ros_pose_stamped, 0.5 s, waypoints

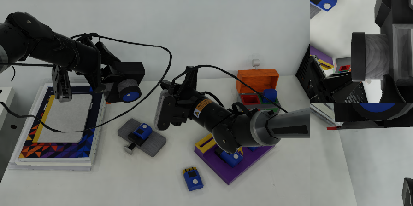R 474 23 136, 80 57 -17, 38 -26 89, 0. L 468 133 190, 39 -60 -70, 92 30 26, 38. Camera 6 29 581, 67 3 -74, 0 -100 -4
right_pose: {position: {x: 0.4745, y: 0.0227, z: 0.1363}, orientation: {x: 0.492, y: 0.585, z: 0.624, w: 0.160}}
right_gripper: {position: 0.0000}
left_pose: {position: {x: 0.4676, y: 0.1334, z: 0.1905}, orientation: {x: 0.580, y: 0.715, z: -0.122, w: 0.371}}
left_gripper: {position: 0.0380}

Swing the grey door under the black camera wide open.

right_pose: {position: {x: 0.4498, y: 0.0797, z: 0.1317}, orientation: {x: 0.382, y: 0.651, z: 0.627, w: 0.192}}
left_pose: {position: {x: 0.4670, y: 0.1448, z: 0.2219}, orientation: {x: 0.471, y: 0.765, z: -0.173, w: 0.403}}
left_gripper: {position: 0.0223}
